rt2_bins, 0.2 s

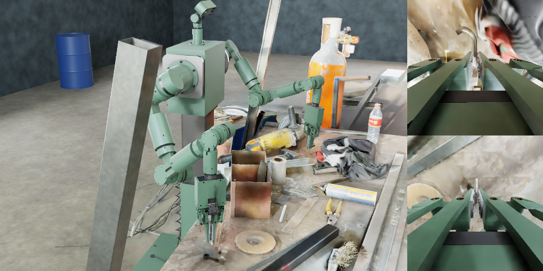R 340 -686 94, 0 0 -100, -83 -56 0, 7. L 555 297 82, -5 5 -100, 74 -67 -7, 8. Base. Camera 717 -1845 892, -31 89 -34, 95 33 0

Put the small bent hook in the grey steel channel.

0 131 131 133 128 128 128 251 128 128 128 128 128 128 252 128 128 128
